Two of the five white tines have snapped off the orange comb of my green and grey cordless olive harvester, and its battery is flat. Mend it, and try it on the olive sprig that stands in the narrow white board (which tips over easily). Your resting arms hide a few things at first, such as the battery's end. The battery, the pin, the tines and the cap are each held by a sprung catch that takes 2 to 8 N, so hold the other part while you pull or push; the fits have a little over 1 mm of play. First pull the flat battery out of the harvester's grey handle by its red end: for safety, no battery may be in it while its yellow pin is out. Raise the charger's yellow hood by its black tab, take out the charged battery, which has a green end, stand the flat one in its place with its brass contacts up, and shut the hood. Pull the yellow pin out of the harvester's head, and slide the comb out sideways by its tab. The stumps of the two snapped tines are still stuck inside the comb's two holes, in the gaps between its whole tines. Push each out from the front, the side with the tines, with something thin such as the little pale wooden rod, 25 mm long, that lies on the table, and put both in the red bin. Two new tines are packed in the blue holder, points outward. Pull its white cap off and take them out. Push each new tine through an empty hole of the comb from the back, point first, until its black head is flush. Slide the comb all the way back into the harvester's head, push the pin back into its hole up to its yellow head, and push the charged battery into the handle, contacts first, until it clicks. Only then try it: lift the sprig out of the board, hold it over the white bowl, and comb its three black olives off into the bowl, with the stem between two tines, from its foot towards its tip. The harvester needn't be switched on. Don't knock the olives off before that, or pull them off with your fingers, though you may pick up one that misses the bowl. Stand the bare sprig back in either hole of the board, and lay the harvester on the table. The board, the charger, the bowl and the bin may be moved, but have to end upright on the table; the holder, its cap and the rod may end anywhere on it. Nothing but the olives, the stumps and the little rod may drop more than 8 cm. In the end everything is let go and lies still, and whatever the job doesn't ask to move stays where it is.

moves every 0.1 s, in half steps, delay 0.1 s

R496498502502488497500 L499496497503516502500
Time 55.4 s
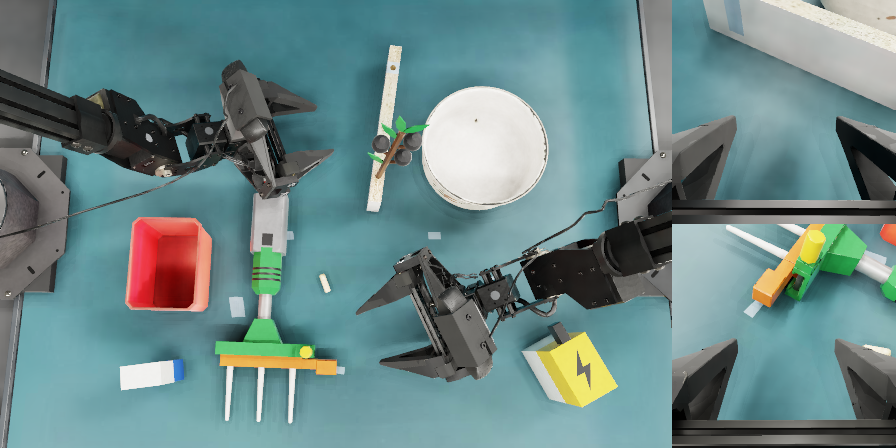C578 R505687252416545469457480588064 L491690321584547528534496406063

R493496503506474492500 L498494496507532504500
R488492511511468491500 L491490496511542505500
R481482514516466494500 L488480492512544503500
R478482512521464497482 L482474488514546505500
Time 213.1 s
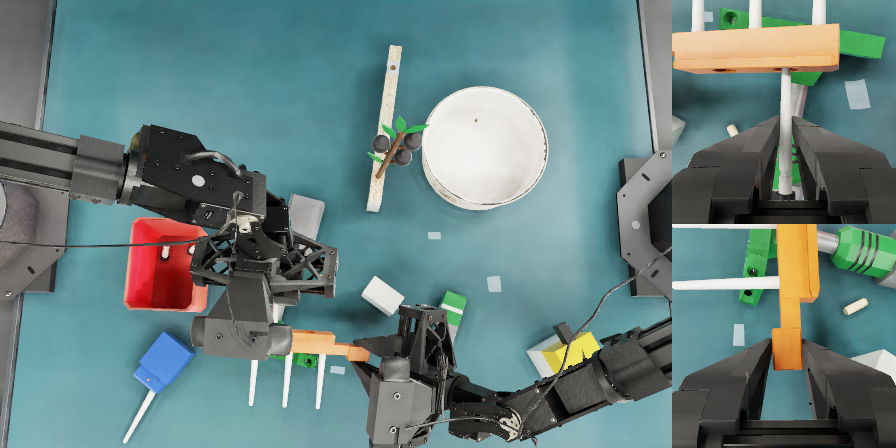C578 R500684249430566526514476596018 L478678264502595469401505510005

hold
hold
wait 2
L501500491
L500502483
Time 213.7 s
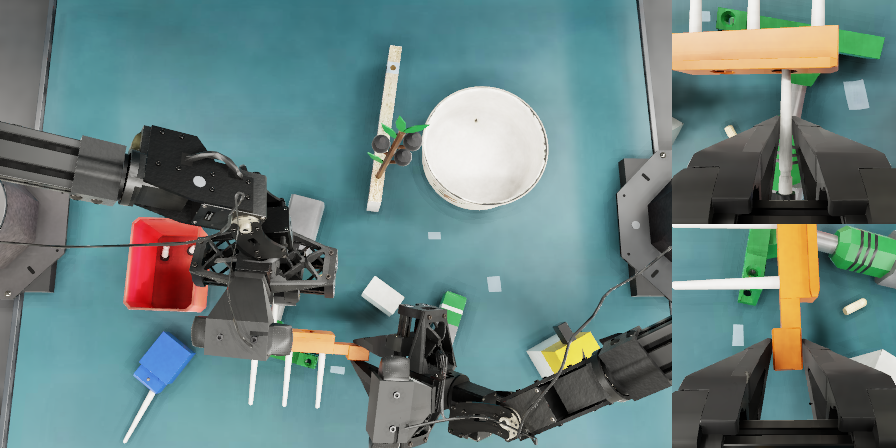C578 R500684249430566526514477596018 L477679264501595469401505510005

L501504474
L500504468501504498496
L497506469
L499506470
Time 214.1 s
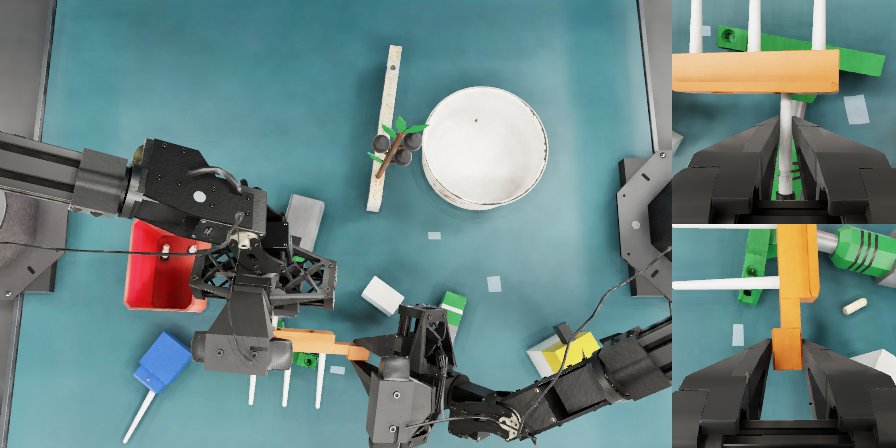C578 R501684249430566526514477596018 L477680260502595469401505510005

L498502477
L499500487
L499500494
hold
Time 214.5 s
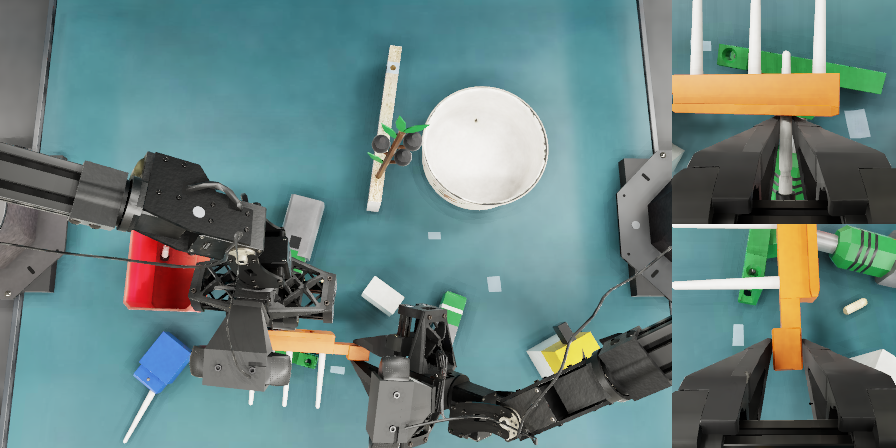C578 R501684249430566526514477596018 L477680257502595469401505510005

L501500496500502500526
L501500496500502500526
L499500497500502500519
L504498501
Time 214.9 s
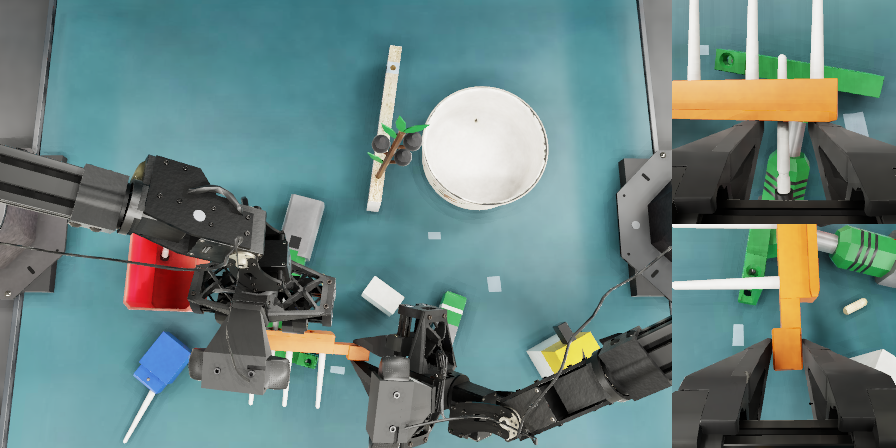C578 R501684249430566526514477596018 L477680257501595469401505511030

L503498502
L503498502
hold
L507488522506500499500
L510480538510500500500
L508482534508500498500
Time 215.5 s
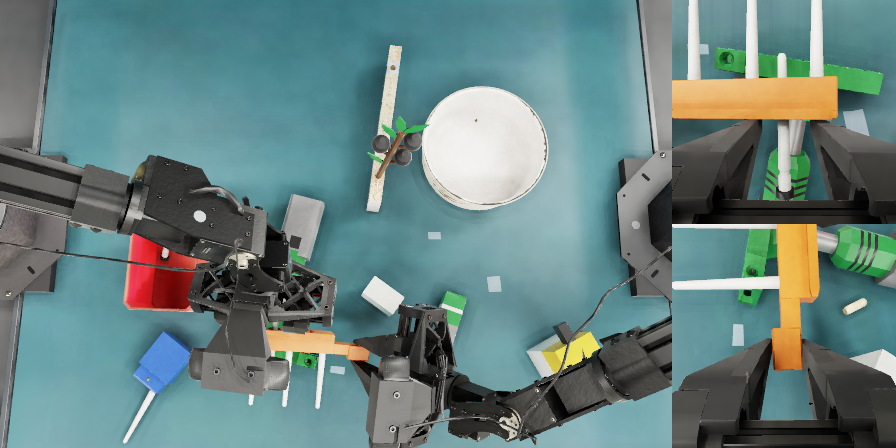C578 R501684249430566526514477596018 L477680258500596472401504513030

L509488540508498498500
L508488539508498498500
L508488542509498497500
L507488529505496496500
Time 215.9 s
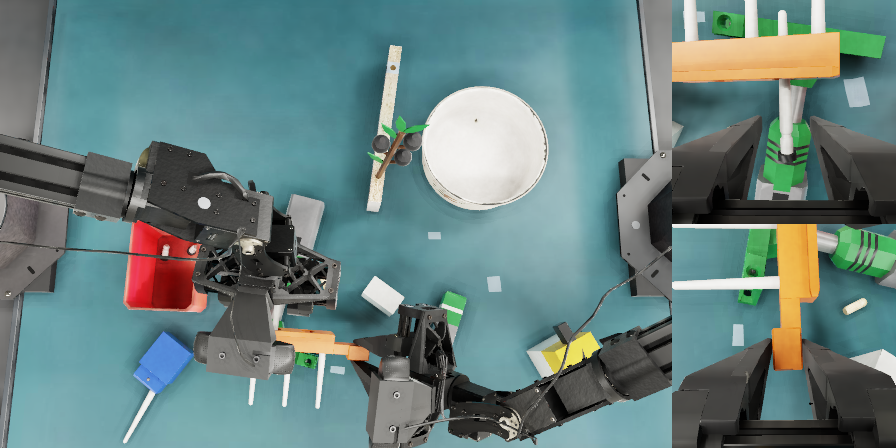C578 R501684249430566526514477596018 L478679264500597477401503513030

L506490526505496496500
L506488523
L505490525504498498500
L506490523
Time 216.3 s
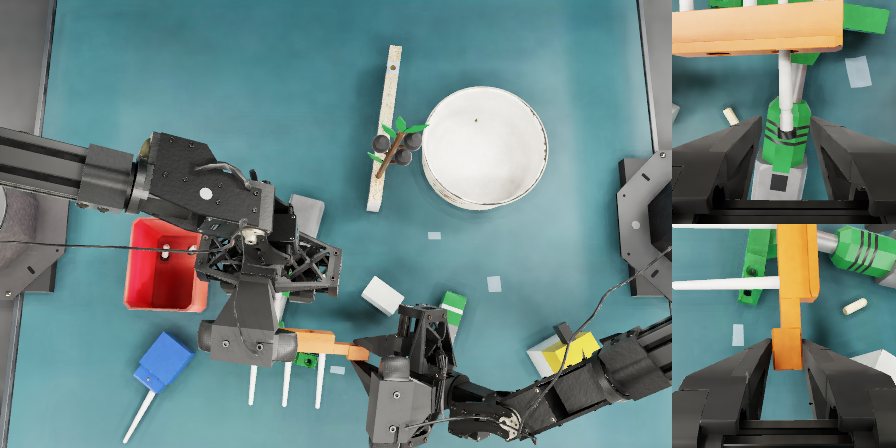C578 R500684249430566526514477596018 L478679268500598479401502512030

L506490523505498496500
L506490523505498496500
L504490519
L504490515502498497470
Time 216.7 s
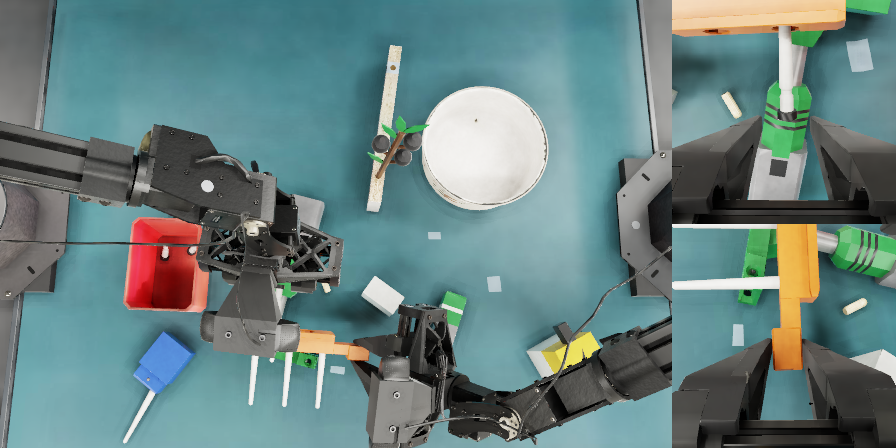C578 R500684249430566526514477596018 L479679271500598481401502512030

L503490509501500496470
L503488507501500496483
L504488505
L501490506
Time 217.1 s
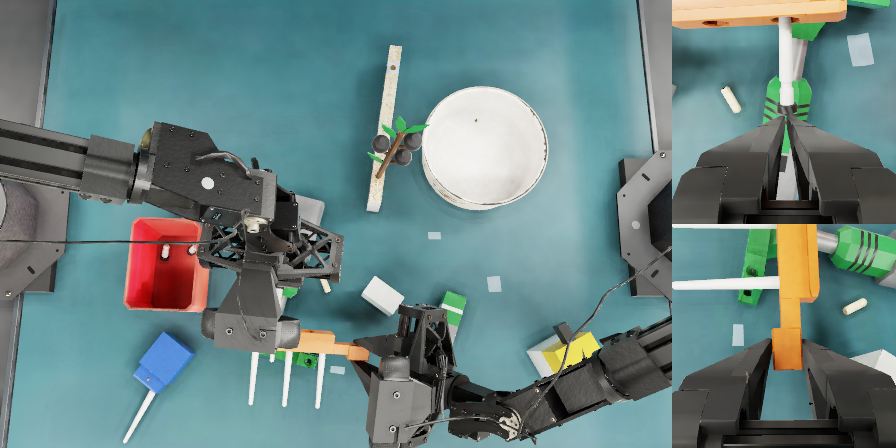C578 R500684249430566526514477596018 L479679271500598482401502512000

L502490504
L502494504
hold
hold
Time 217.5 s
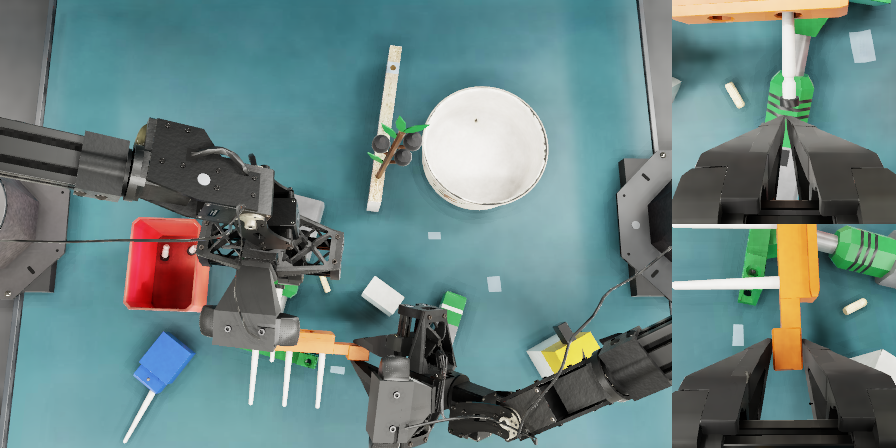C578 R500684249430566526514477596018 L479678272502598482401504512000

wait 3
L498508499
L497518501
L496524499
L493530500502500501500
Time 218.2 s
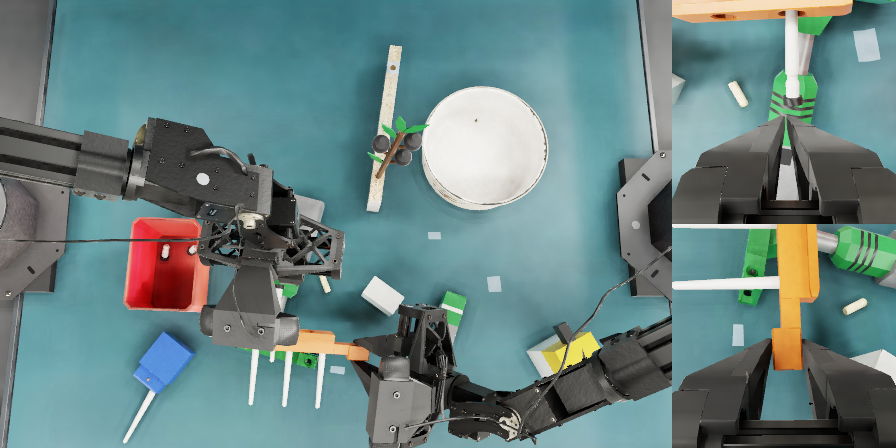C578 R500684249430566526514477596018 L480679272503598482401505512000

L494528494
L493522488
L492516480
L490516469
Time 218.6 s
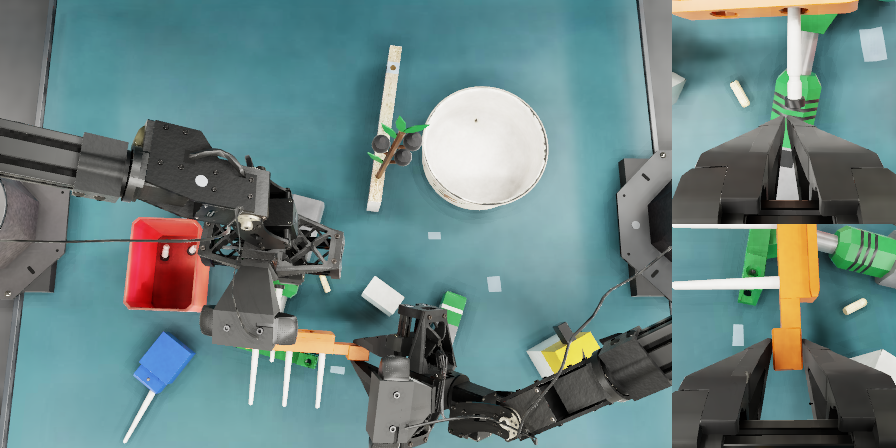C578 R500684249430566526514477596018 L480680272505598482401507512000

L490514462
L490510462
L490512462
L491510456
